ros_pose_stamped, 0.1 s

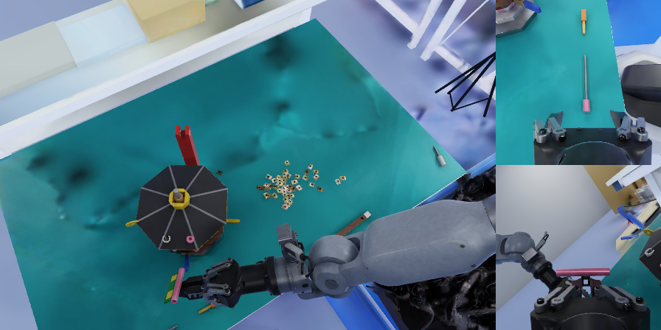R 264 132 225, 0 98 -19, 80 -11 -58, 13. L 166 301 58, 17 -43 -89, -92 -38 0, 73. Camera 167 11 906, 45 -5 -89, -12 -99 0
right_pose: {position: {x: 0.2640, y: 0.1316, z: 0.2248}, orientation: {x: -0.687, y: -0.348, z: -0.285, w: 0.570}}
right_gripper: {position: 0.0128}
left_pose: {position: {x: 0.1657, y: 0.3014, z: 0.0584}, orientation: {x: 0.807, y: -0.540, z: 0.197, w: 0.133}}
left_gripper: {position: 0.0729}

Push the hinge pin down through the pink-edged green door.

right_pose: {position: {x: 0.2640, y: 0.1316, z: 0.2248}, orientation: {x: -0.688, y: -0.348, z: -0.285, w: 0.570}}
right_gripper: {position: 0.0000}
left_pose: {position: {x: 0.1648, y: 0.2983, z: 0.0595}, orientation: {x: 0.807, y: -0.540, z: 0.198, w: 0.131}}
left_gripper: {position: 0.0731}
